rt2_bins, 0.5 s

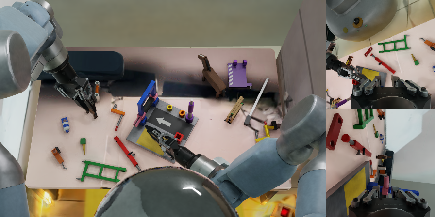R 485 -4 72, 74 64 -21, 12 18 98, 25. L 500 146 220, -29 -30 -91, 40 83 -40, 23. Camera 5 8 1215, 43 -5 -90, -11 -99 0

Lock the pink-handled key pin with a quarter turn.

0 148 148 123 132 125 127 193 126 147 116 117 123 171 194
